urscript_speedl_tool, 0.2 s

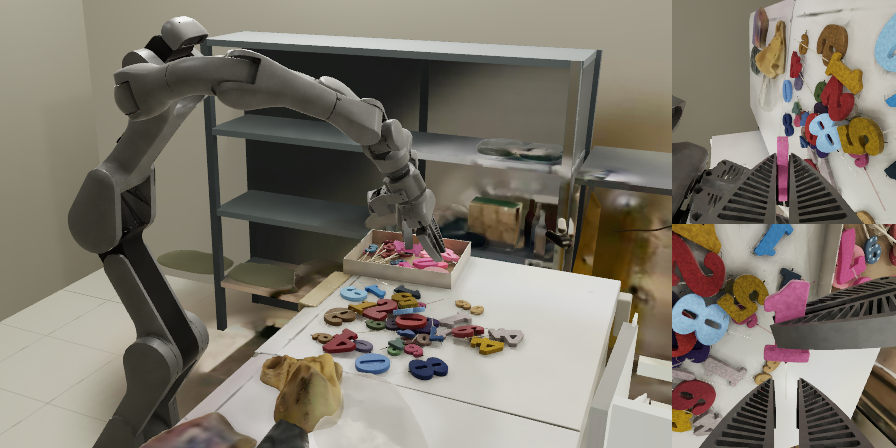R 244 689 1687, 44 88 20, 28 -35 90, 25. L 175 686 1712, -1 37 -93, 6 93 37, 11. Camera 832, 0 34 94, 100 0 0

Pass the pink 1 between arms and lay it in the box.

speedl(in_tool([0.003, -0.008, -0.106, -0.01, 0.01, -0.01]), a=5) # right
rq_move(193) # right
speedl(in_tool([0.000, 0.000, 0.000, 0.00, 0.00, 0.00]), a=5) # left
rq_move(240) # left
